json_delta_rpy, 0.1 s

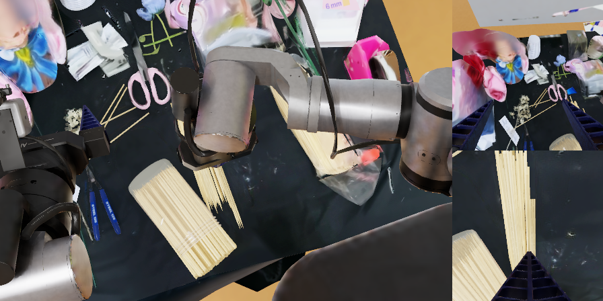R 338 9 38, 0 10 -99, -2 -99 -10, 1. L 437 216 244, 80 -13 -58, -15 -99 3, 103. Camera 155 60 1009, 20 -7 -98, -35 -94 0

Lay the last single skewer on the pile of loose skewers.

{"right": {"position": {"x": 1.8, "y": 1.3, "z": -1.6}, "grip": 0.00}}
